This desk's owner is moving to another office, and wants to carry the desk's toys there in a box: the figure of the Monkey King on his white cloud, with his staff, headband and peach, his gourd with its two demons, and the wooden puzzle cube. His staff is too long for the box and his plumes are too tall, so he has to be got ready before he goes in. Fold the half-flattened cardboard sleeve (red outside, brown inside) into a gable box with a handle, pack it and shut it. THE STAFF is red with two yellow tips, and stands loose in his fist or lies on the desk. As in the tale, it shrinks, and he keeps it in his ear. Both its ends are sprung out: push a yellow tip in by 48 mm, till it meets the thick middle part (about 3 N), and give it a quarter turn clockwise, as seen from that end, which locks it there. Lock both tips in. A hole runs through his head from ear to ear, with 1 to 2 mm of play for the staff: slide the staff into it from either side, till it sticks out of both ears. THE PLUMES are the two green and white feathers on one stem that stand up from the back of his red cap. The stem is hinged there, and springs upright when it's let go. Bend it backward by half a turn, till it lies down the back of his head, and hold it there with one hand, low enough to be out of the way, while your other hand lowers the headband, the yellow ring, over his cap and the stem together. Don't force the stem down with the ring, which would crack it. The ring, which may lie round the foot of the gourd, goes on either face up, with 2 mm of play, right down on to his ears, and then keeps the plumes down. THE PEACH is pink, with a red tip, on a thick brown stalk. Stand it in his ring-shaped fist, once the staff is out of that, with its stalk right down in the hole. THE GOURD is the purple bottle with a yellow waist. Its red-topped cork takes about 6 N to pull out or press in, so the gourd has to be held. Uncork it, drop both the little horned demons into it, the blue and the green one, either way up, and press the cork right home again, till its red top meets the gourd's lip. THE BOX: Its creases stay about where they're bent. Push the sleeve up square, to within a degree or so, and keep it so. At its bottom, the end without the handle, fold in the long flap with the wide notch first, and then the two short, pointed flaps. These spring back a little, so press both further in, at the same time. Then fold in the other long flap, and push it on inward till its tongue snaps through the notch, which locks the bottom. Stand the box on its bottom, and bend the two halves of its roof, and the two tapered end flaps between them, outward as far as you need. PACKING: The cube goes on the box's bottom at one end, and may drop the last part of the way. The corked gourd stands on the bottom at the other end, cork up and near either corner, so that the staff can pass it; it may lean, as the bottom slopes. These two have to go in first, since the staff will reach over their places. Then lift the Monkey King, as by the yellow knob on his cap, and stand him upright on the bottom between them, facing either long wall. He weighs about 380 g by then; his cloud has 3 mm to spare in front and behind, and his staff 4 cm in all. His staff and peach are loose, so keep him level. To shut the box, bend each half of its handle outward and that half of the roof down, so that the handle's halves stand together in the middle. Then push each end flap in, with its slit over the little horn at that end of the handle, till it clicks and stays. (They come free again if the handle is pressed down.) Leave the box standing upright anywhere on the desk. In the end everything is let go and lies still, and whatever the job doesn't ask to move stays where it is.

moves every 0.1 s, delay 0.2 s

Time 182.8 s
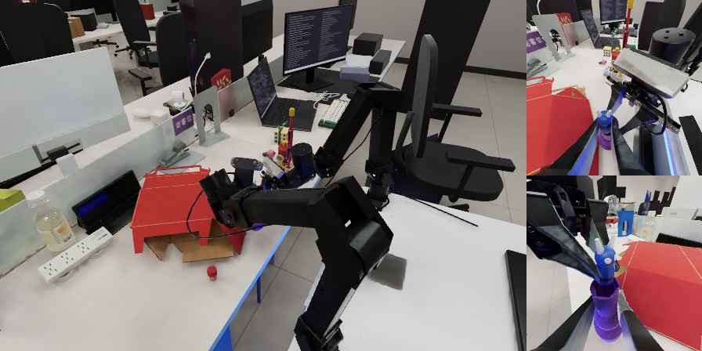C537 R494640407417521449448500585029 L495630409525539588597496474016

L505487502506505502490
L506487502506505501490
L504489502505503501490
L502492502503502501490
L501495501
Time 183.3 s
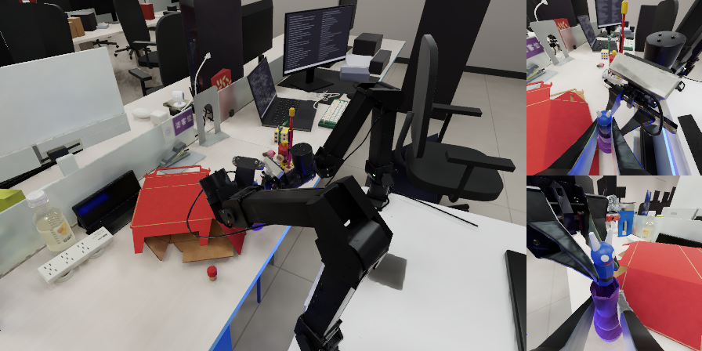C537 R494640407417521449448500585029 L496628410528536589596498471016

hold
hold
hold
L500502499502500499490
L500504499503500499490
L500506499505500499490
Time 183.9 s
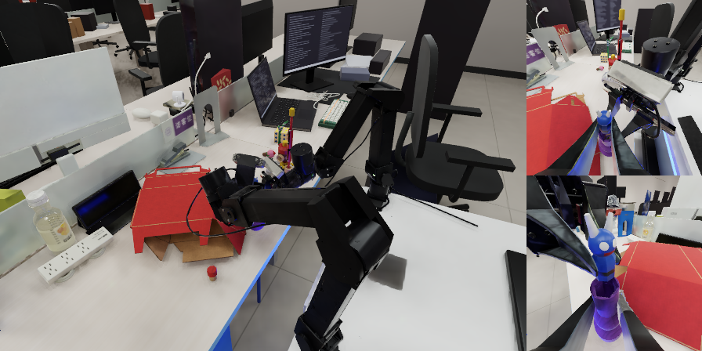C537 R494640407417521449448500585029 L496627410529534589595500469016

L499506500506499498490
L499507500504499498490
L498508501
L498507500
L498506500
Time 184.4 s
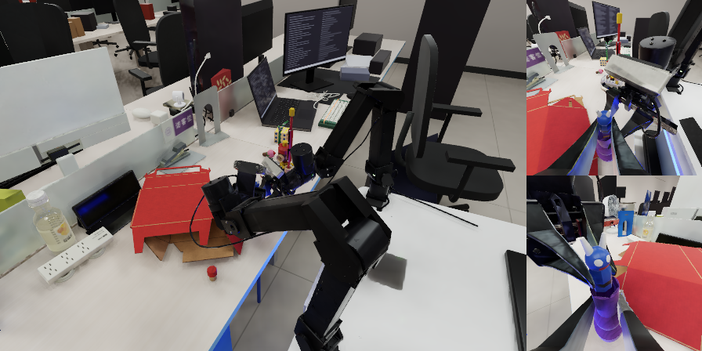C537 R494640407417521449448500585029 L497629410530528591595500469017

L498503500
L498503500
L499502499
L499502499
hold
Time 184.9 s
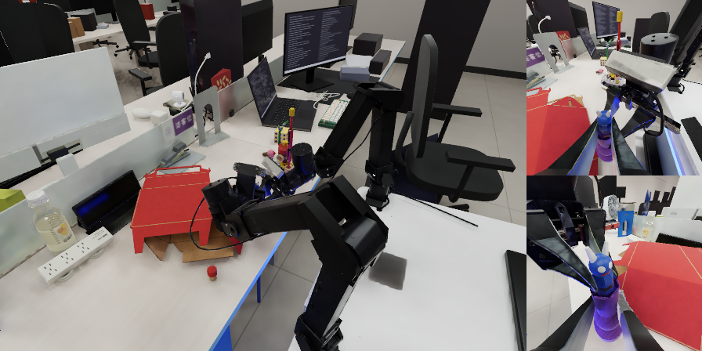C537 R494640407417521449448500585029 L497631410530528591595500469017

hold
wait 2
L500501500500500500526
L500501500500500500526
L500500500500500500521
hold
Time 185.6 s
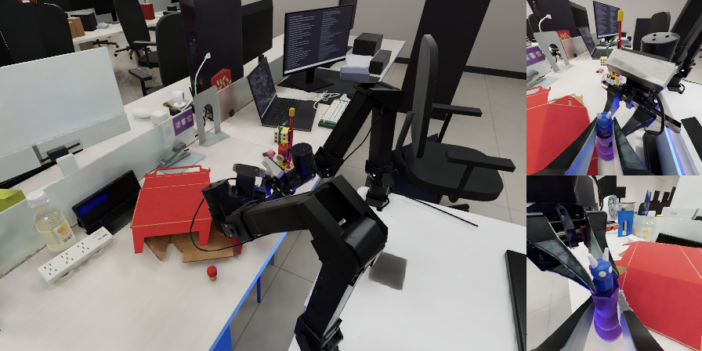C537 R494640407417521449448500585029 L497631410529528591595500469029

hold
hold
hold
hold
hold
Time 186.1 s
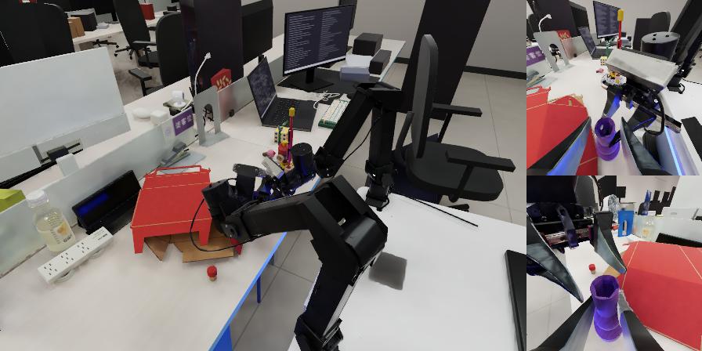C537 R494641407417521449448500585029 L497631410529528591595500469041

L496491487500499500500
L491482474499498500500
L485490454493487500500
L482505441487477499500
L479525436484472498500
L477537437484472497500
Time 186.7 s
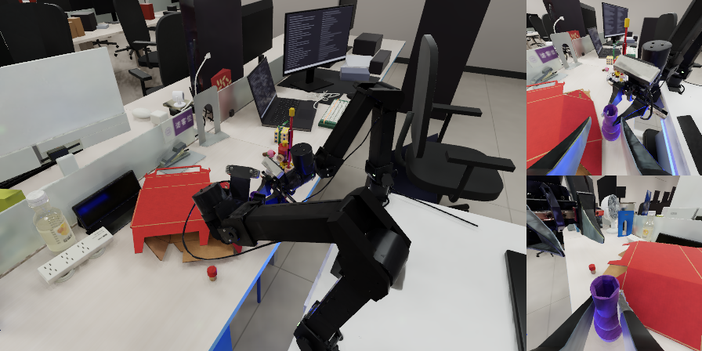C537 R494641407417521449448500585029 L492626398519531593598499481041

L476545440484473497500
L475546442485474498500
L474547451484472498500
L474548459484471499500
L477536477488477500500
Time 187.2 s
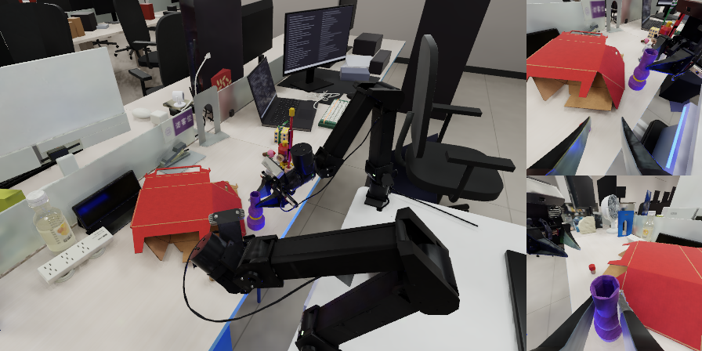C537 R494641407417521449448500585029 L480643369480552583596495527041

L480525491492484500500
L488510499496492501500
L494504499498496501500
L498501499
hold
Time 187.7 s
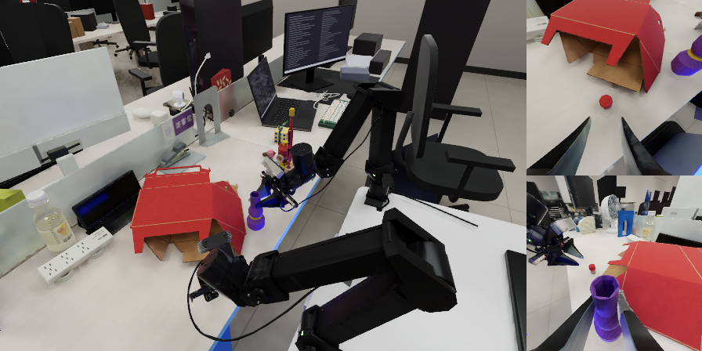C537 R494641407417521449448500585029 L473656362461564566586500551041

hold
L498504503500493500500
L496506506500487500500
L492510511501478500500
L488512514501471500500
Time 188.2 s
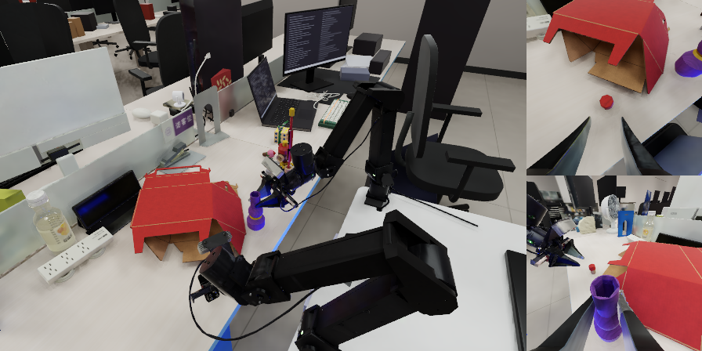C537 R494641407417521449448500585029 L473658363458564564584500555041

L485512513501475500500
L482510510502483501500
L486506506502491502500
L490502504501496502500
L494500502
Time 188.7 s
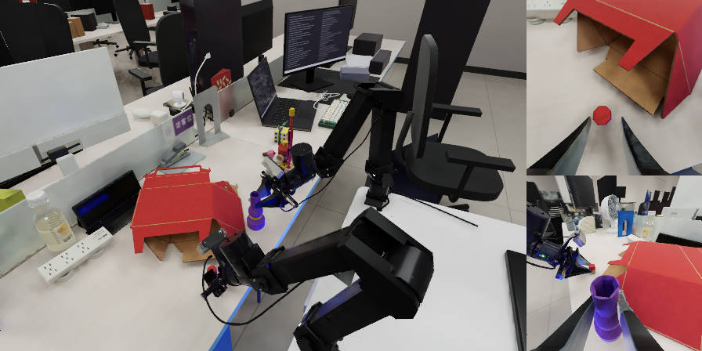C537 R494641407417521449448500585029 L469664369443566549565500576041

L496499501
L497497501
L497498500
L498499499
L498499500
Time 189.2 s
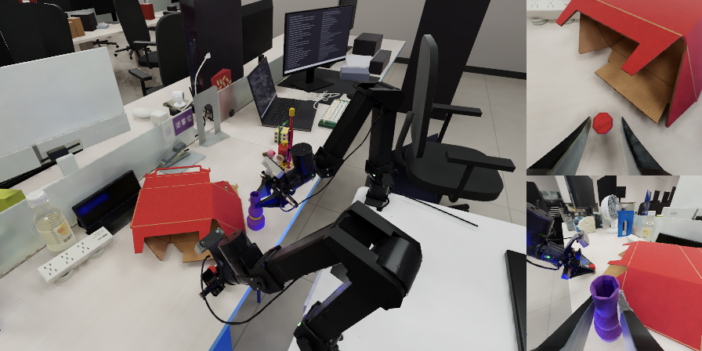C537 R494641407417521449448500585029 L468665370441565548563500577041

hold
hold
L499499500500500501460
L499499500500500500460
L500500500500500500473
L501500500500500500477
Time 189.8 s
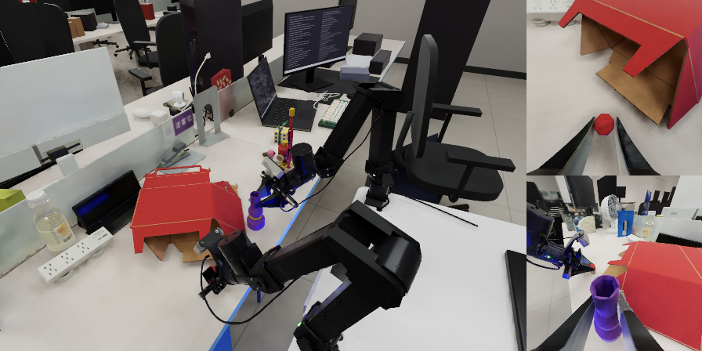C537 R494641407417521449448500585029 L467665370440564548563500578026

L501501500500500500477
L501501499500500500477
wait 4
L500493500
L500486500
L503476511498507499490
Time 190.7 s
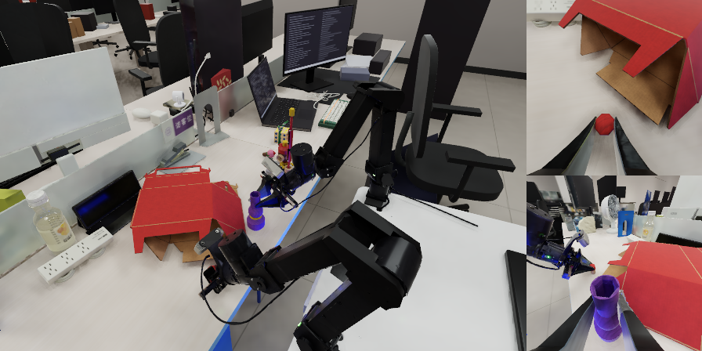C537 R494641407417521449448500585029 L467664370440564548563501578024

L506471520496514498490
L514472534495524497490
L520476542493531496490
L528474549493538497490
L532470550495542498490
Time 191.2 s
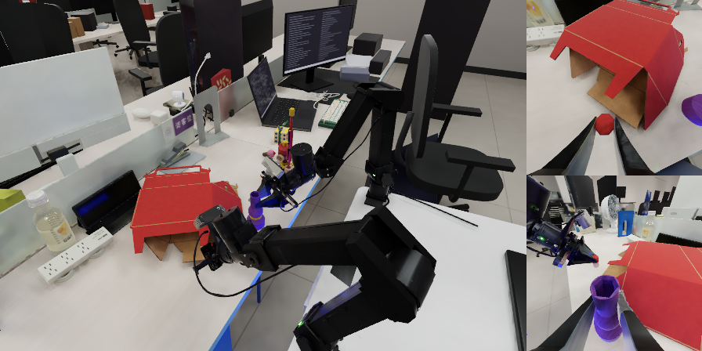C537 R494641407417521449448500585029 L469651379450565557576502564024

L540465548497544498490
L545463544499545498490
L548461538502543498490
L548461532504541498490
L538471520503530498490
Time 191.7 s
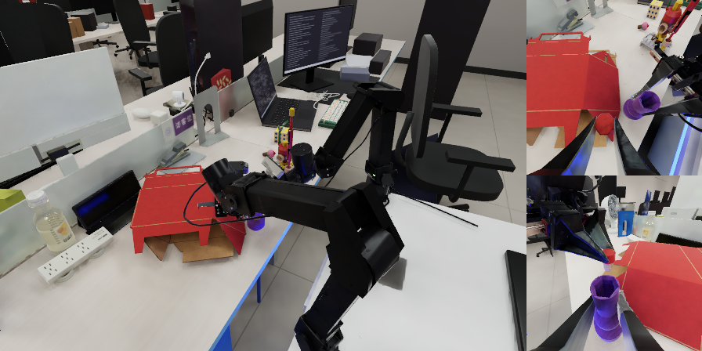C537 R494641407417521449448500585029 L484634402494568573600502505024

L528481511503520498490
L517493503501511498490
L508497500500505498490
L504499499
L503499500
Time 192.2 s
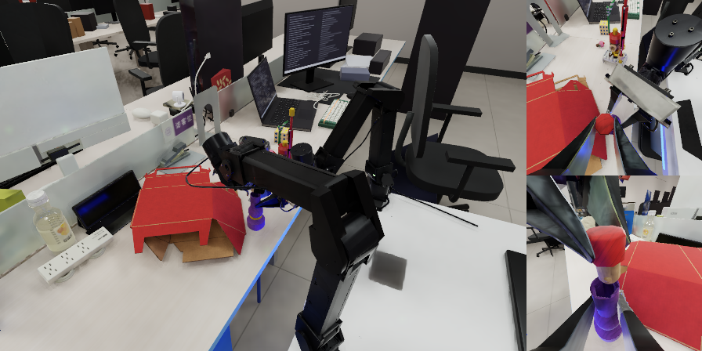C537 R494641407417521449448500585029 L496624410521565573596502471024

L503498500
L503498500
L503499500
hold
hold
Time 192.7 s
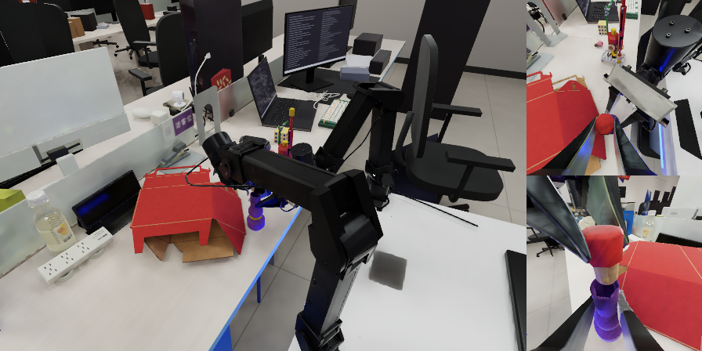C537 R494641407417521449448500585029 L496624410522565573595501470024

hold
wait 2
L500502499499501502490
L500503498498502503490
L499508498497501503490
L498512498497500503490
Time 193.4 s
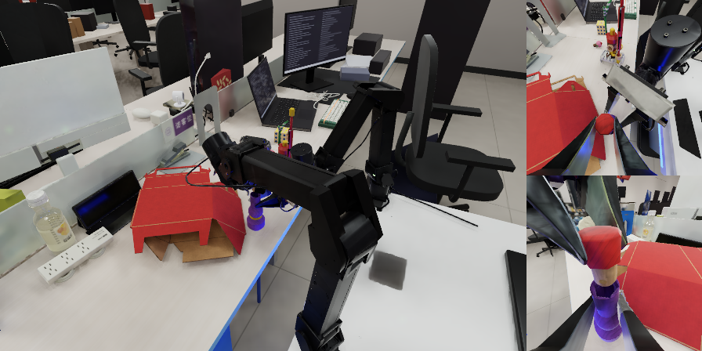C537 R494641407417521449448500585029 L497624410523565572595501469024

L498511498
L498509499
L498505500
L498503500
L498502500
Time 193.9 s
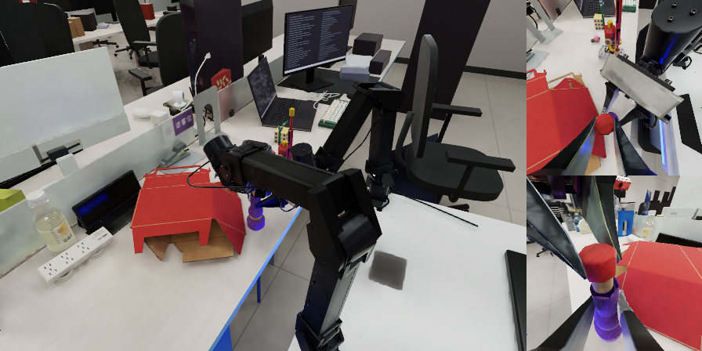C537 R494641407417521449448500585029 L497627409523567570594502467024

L498502500
L498502500
L498502500
L498501500
hold
hold
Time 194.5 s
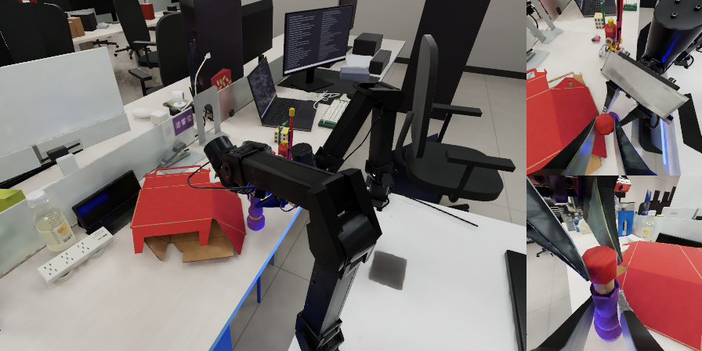C537 R494641407417521449448500585029 L497627409522568570595503468024

L500503500
L500505500
L500509500
L499511500
L499513499
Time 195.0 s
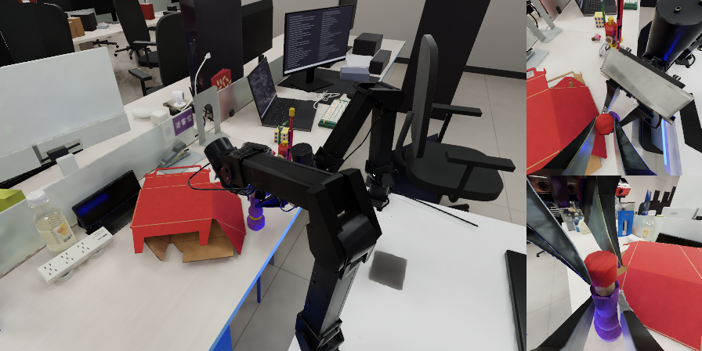C537 R494641407417522449448500585029 L497629410522567570595503468024

R500496498 L500514499
R500494498 L500513498
R500493498499498503490 L499511497
R500492497498498503490 L499510497
R500492496498498503490 L499510496497499499490
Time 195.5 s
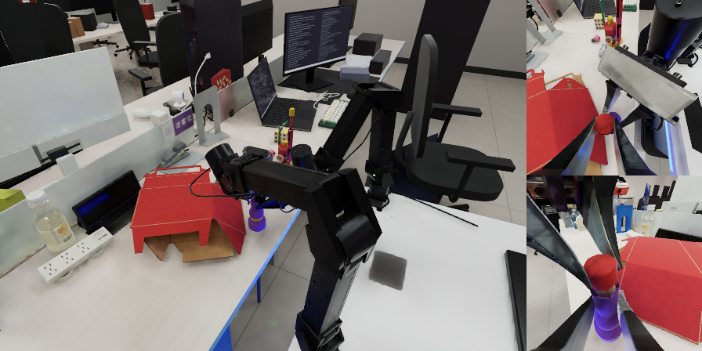C537 R495643408417525451449501586029 L497631410522565572594505467024

R500493496499498503490 L500510496497499499490
L500506497
L499506497497499500490
L499506497497499500490
L499506497497499500490
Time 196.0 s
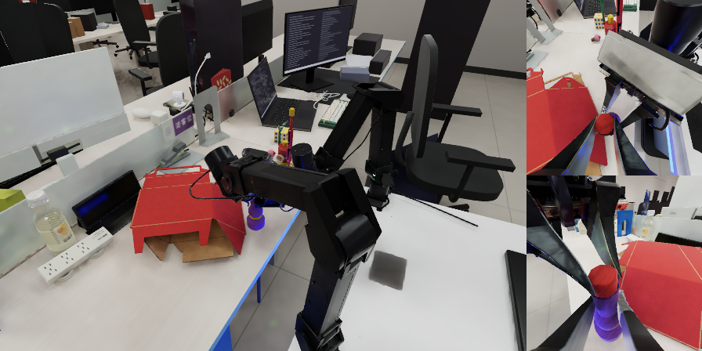C537 R494641408416521449448500586029 L497632410522565572594504467024

L500505498
L499505498
L499504498
L499503499
R499498500 L499502499
R499498500 L499502499
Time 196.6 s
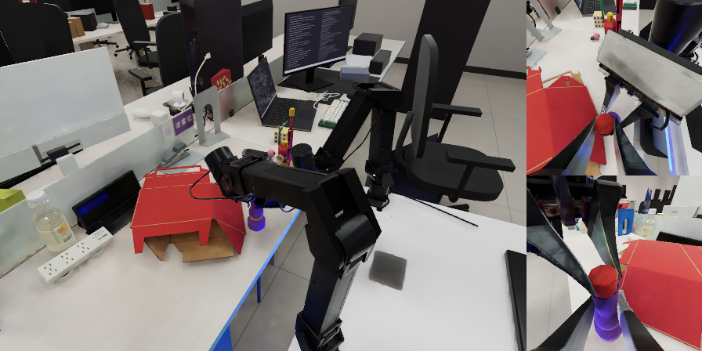C537 R495642407417522449448500585029 L497633410523566572594503467024

R499498500 L499502499
R499498500 L499502499
R499497500 L499501499
R499497500
R499498500
R499498500
R500498500 L499499500
R500498500 L500498500
R500498500 L500496500
L500496500
L500496500
L500497501
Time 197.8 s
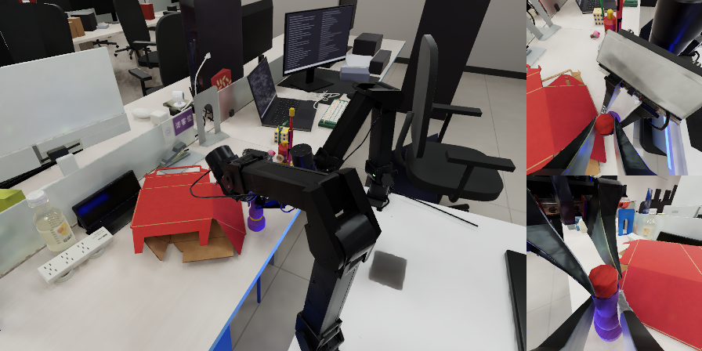C537 R495642407417522449447500585029 L497633409522567571595503468024

L500497501
L500497501
L500498501
L500498501
L500498501
L500498501
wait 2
L500499500501500499523
L500499500501500499523
R500502501 L501499501501501499519
R499503503 L506499500
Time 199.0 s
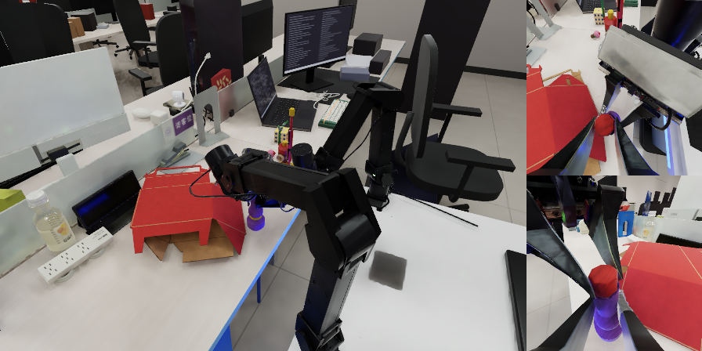C537 R495640407417521448447499585029 L496632409521567571595504468034

R498503503 L506500500
R498503503 L505500500
R499503503 L505499500
R499503503 L505499500
R499504502 L503498501
R501509502501500496490 L497482495
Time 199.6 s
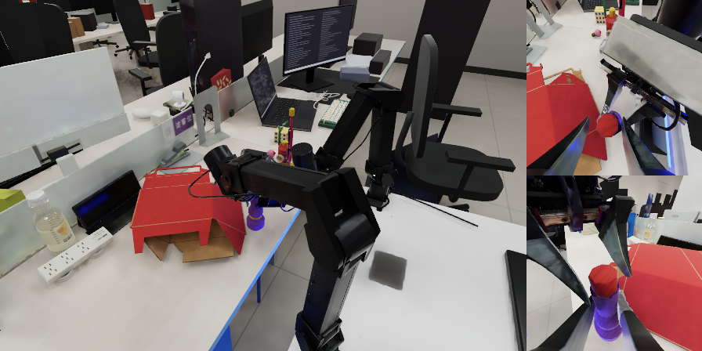C537 R494639406417519448447499585029 L496633409522568570595502468045

R502509501501500496490 L494470487
R502509500501500496490 L493469486
R503508499501500497490 L495476491502500502500
R519491516500506498490 L497487496
R534474534500513498490 L496491499
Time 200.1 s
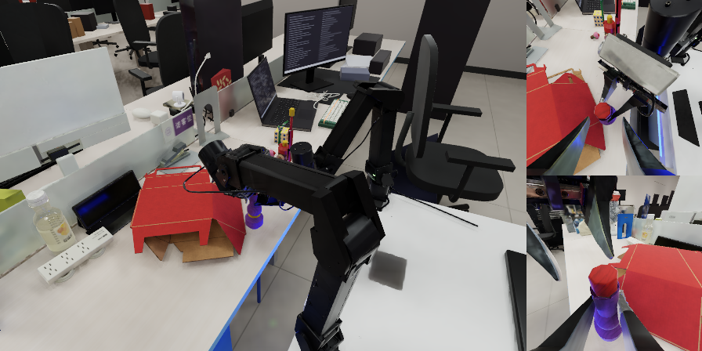C537 R494639407416520449448499585029 L496627405524568569594501467045

R539464548500517500490 L496493501503499502500
R538470553500519498490 L496493502503499502500
R538480557501519496490 L496493503503499502500
R538482559501519496490 L496493503503499502500
R538486561501519496490 L496494502503499502500
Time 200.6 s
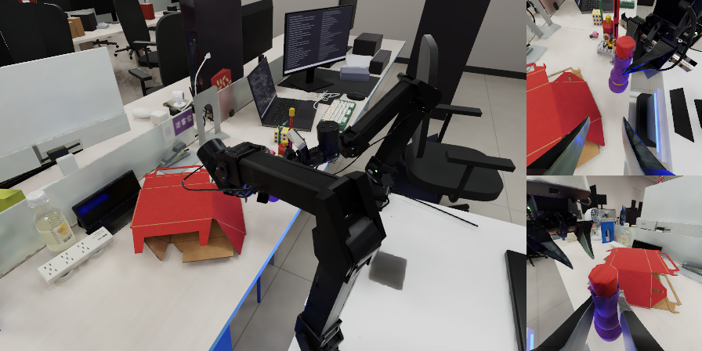C537 R510624425407518468467499595029 L496626403524569569594500467045

R537488561500519495490 L497495502
R536492561500518495490 L499498501
R536491560500517495490
R533491557500515496490
R530493554500514497490
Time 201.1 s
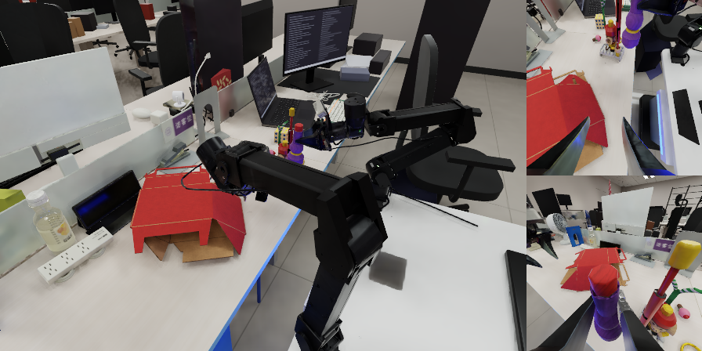C537 R528614455402518500500500600029 L495624404522567571594503467045

R529496555500514497490
R529495557500514498490
R528497560500515498490
R526500561500516499490
R524504564500518500490
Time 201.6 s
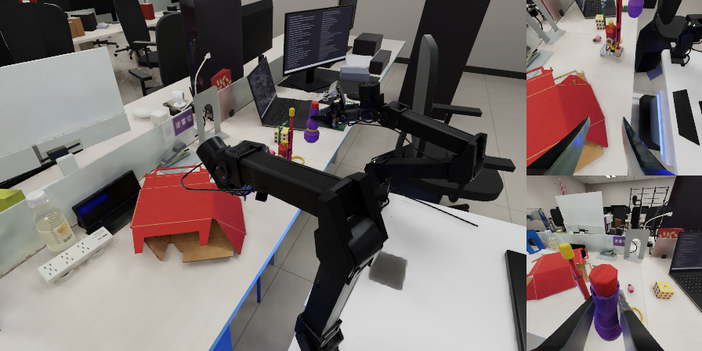C537 R544610485407521531531500595029 L495624404522567571595503467045

R522504567502519500490
R519512568502522500490
R517519569502525500490
R511531566502528500490
R507538563502530500490
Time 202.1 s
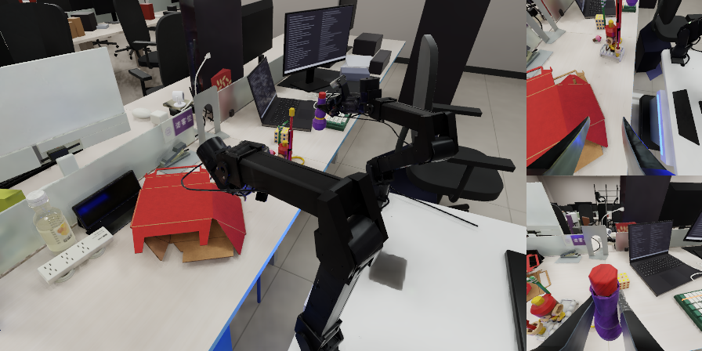C537 R555615516423523559561500580029 L495624404522567571595503467045

R496548549502526501490
R490553538503523502490
R489544522504513502490
R493531512504506502490
R497515506504502503490
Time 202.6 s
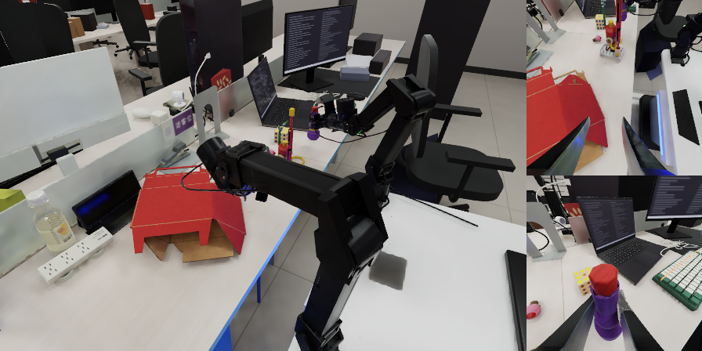C537 R554640539451527583586499551029 L495624404522567571595503467045

R498511502503501502490
R500505502
R500503501
R501502500
R501502500
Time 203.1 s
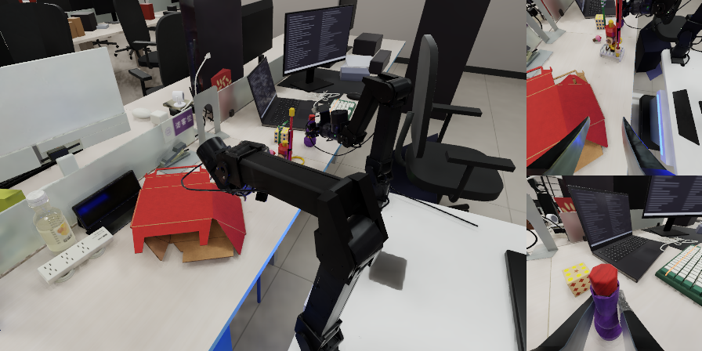C537 R552648541453522585587499549029 L495624404522567571595503467045

R501502500
R501502500
R501502500
R501502500
R501502500
hold
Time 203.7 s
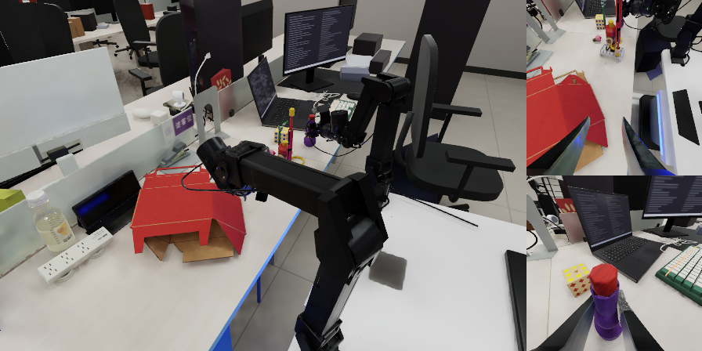C537 R552648541453522585587499548029 L495624404522567571595503467045

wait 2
R501501500499500499527
R501501500499500499527
R500502499499500500523
R499500500500500500505
hold
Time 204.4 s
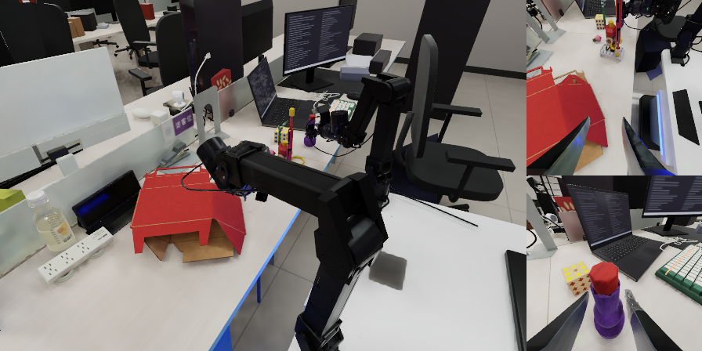C537 R553648541453523585588499548052 L495624404522567571595503467045

hold
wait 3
R507494487
R514489474
R515481462498495498500
R512479456496490496500
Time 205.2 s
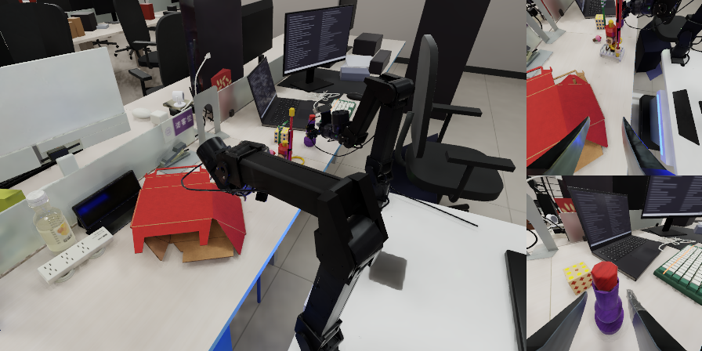C537 R554646538453522586588499548055 L495624404522567571595503467045

R503475449493484493500
R495475445491481490500
R490473444490481489500
R488473444490482490500
R487472445491484490500
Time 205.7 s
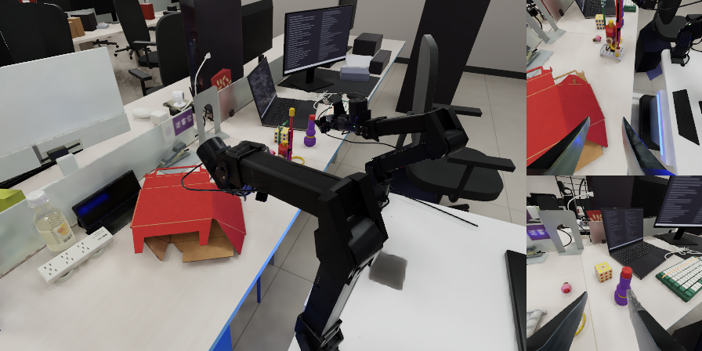C537 R556628517439526575577496564055 L495624404522567571595503467045

R486470446492484491500
R486469449493485491500
R486468450493486491500
R483467451493486491500
R482468453493486491500
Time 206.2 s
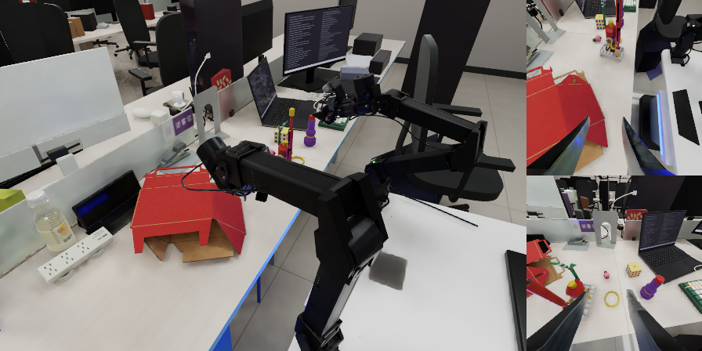C537 R548610491424540552555495584055 L495624404522567571595503467045

R479472456493483490500
R476475459492481489500
R479488472494485492500
R483499483496489494500
R492503492498495497500
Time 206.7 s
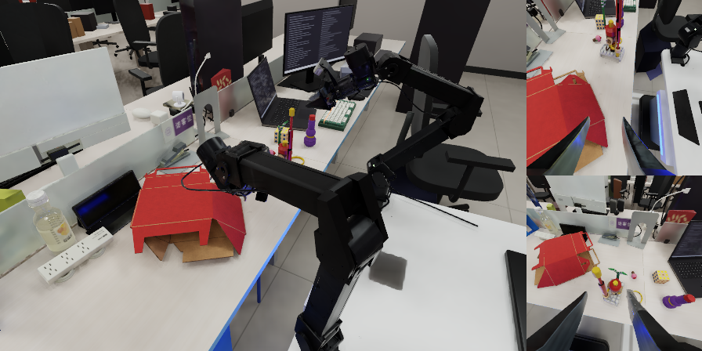C537 R536594471419553525528498596055 L495624404522567571595503467045

R497501496
hold
hold
hold
hold
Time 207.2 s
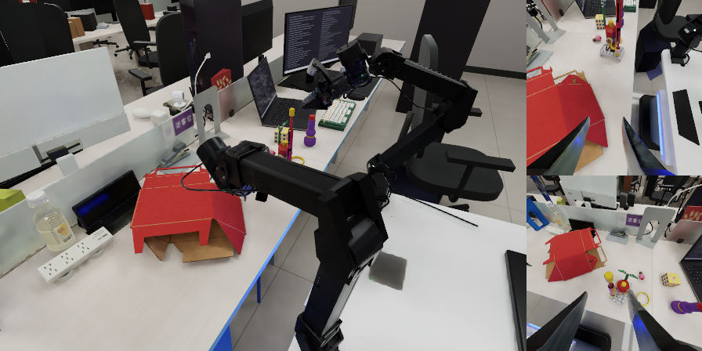C537 R533594468420557519523500597055 L495624404522567571595503467045

R493506501500500499492
R486510503500500499492
R479515505500500500495
R476515505
R480511504
R486505503
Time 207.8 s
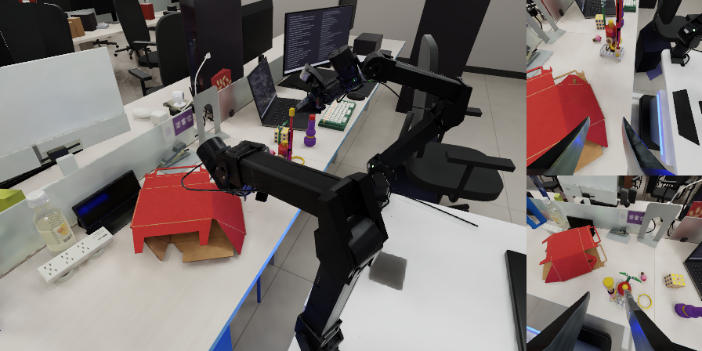C537 R528599469421558518523500597048 L495624404522567571595503467045

R494500501
R497499500
hold
hold
R499500500500500500460
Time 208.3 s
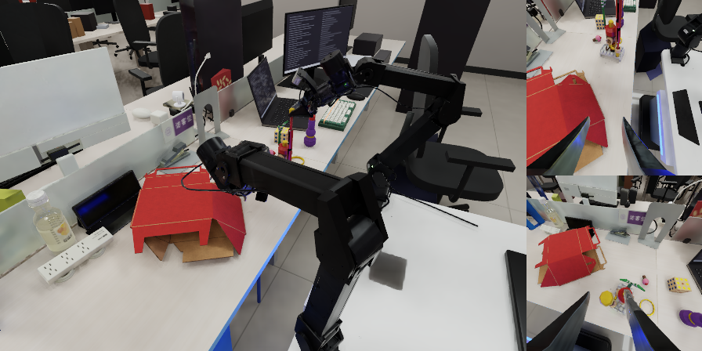C537 R523601470420558518523500597048 L495624404522567571595503467045

R499500500500500500460
R500500500500500500467
R500499500500500500485
R500499500500500500485
R500499500500500500485
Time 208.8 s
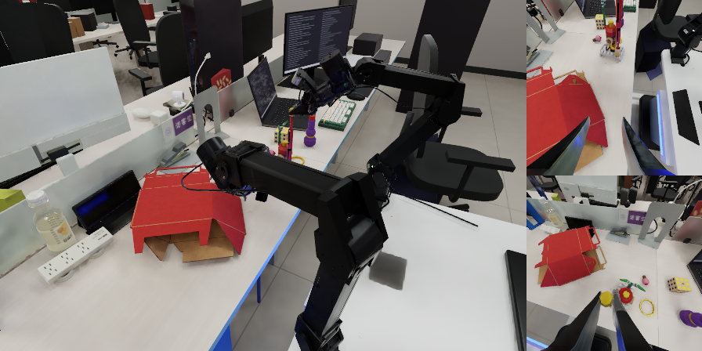C537 R523601470420558518523500597017 L495624404522567571595503467045

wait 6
R500495500 L499494497499496492500
R500489500 L497488495498492484500
R500480500 L494477488496485470500
R501475500 L494471482495480460500
R501472500 L494466477494477455500
R501473500 L495464476494477453500
